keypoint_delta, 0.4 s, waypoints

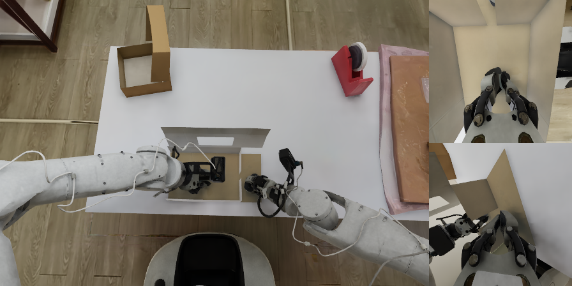R 104 856 130, -61 66 44, 53 75 -40, 0. L -25 865 127, 54 84 1, -1 1 -100, 0. Camera 881, 0 96 28, 100 0 0

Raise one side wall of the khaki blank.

R539503508465479468484503466 L500501498499500500499500500
